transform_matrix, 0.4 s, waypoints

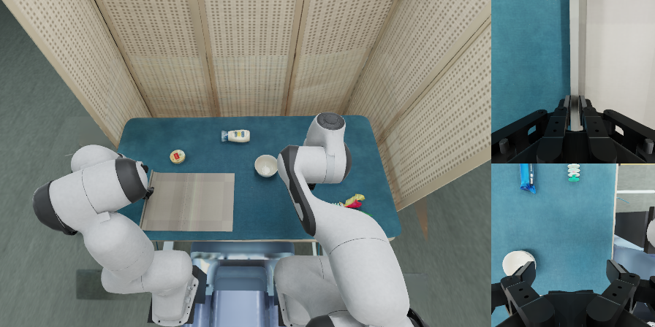R 337 -245 332, 3 0 -100, -100 -1 -3, 85. L 357 445 56, -1 0 -100, 1 -100 0, 11. Camera -92 -49 1166, 50 2 -87, 3 -100 -1
right matrix: 0.012 -0.999 0.032 0.337 -1.000 -0.012 0.002 -0.245 -0.002 -0.032 -0.999 0.332; gripper: 0.085
left matrix: 1.000 0.015 -0.006 0.357 0.015 -1.000 0.004 0.445 -0.005 -0.004 -1.000 0.056; gripper: 0.011

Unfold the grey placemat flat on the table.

right matrix: -0.014 -0.999 0.051 0.352 -1.000 0.014 0.001 -0.230 -0.002 -0.051 -0.999 0.313; gripper: 0.045
left matrix: 1.000 0.013 -0.006 0.357 0.013 -1.000 0.004 0.451 -0.006 -0.004 -1.000 0.055; gripper: 0.044
